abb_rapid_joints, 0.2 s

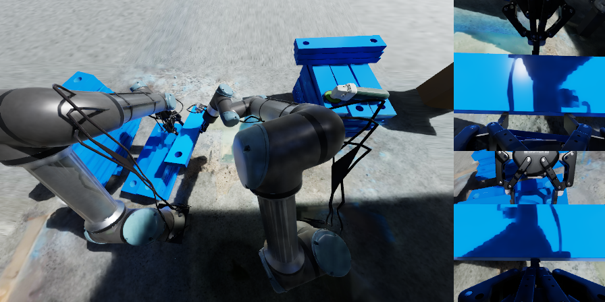R joints 114 -49 87 -129 -56 121, 514 240 220, -21 51 -84, 96 -3 -27, 0. L joints 96 -60 101 -112 -117 -81, 517 374 211, -25 -49 -83, -96 3 27, 88. Camera 73 -3 940, 41 9 -91, 11 -99 -5
T_ROB_R: MoveAbsJ [114.5,-48.7,86.5,-128.9,-56.4,121.2], vmax, fine, tool0;
T_ROB_R: g_MoveTo 0.0;
T_ROB_L: MoveAbsJ [96.3,-59.6,101.3,-111.7,-117.4,-80.8], vmax, fine, tool0;
T_ROB_L: g_MoveTo 87.6;

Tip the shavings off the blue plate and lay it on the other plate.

T_ROB_R: MoveAbsJ [116.9,-49.8,89.9,-137.2,-58.0,125.2], vmax, fine, tool0;
T_ROB_R: g_MoveTo 0.2;
T_ROB_L: MoveAbsJ [98.2,-61.1,104.6,-115.3,-117.9,-77.2], vmax, fine, tool0;
